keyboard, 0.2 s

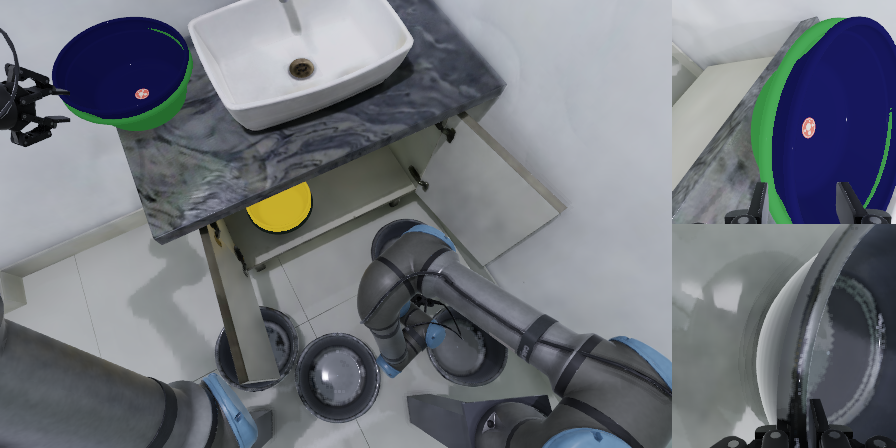R 361 1431 138, 54 82 -19, 77 -57 -28, 15. L -541 576 487, 21 74 65, 25 -68 69, 47. Camera 752, 0 93 38, 100 0 0

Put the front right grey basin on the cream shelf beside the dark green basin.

R> r12 x15
